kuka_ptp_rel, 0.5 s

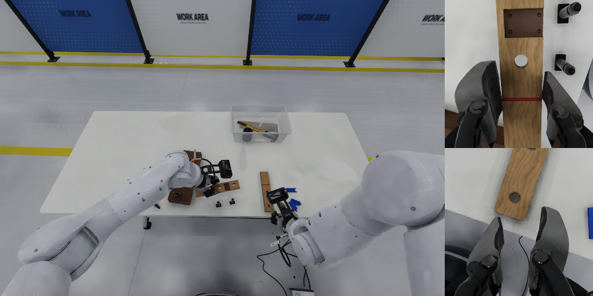R joints 25 -87 -86 -115 70 10 -46, 393 -187 53, 60 20 -78, 35 -94 3, 34. L joints 28 -62 -20 -75 39 -34 -52, 469 55 71, 11 -45 -88, -97 -23 0, 39. Camera 174 14 808, 56 2 -83, 3 -100 -1

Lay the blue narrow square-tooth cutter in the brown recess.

R: PTP_REL {A1 3.78, A2 3.78, A3 -8.00, A4 2.95, A5 -12.52, A6 -8.48, A7 10.48}
L: PTP_REL {A1 0.01, A2 -0.12, A3 0.04, A4 0.25, A5 0.01, A6 -0.03, A7 0.05}
L: GRIP(0.0)
